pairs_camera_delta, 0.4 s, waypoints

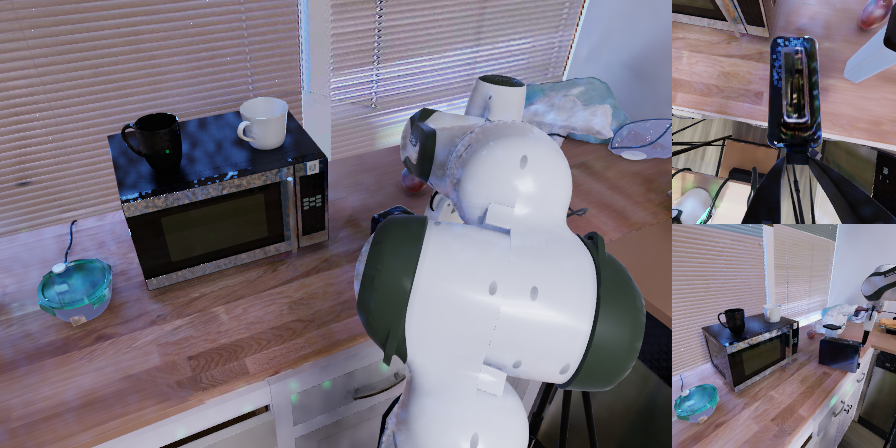R 235 48 996, -4 78 63, 82 -33 47, 32. Camera 848, 0 -78 -62

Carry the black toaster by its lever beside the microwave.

position x=-18 y=+15 z=-25 rotation rx=-0.8 ry=+6.1 rz=+2.0 grip=-13
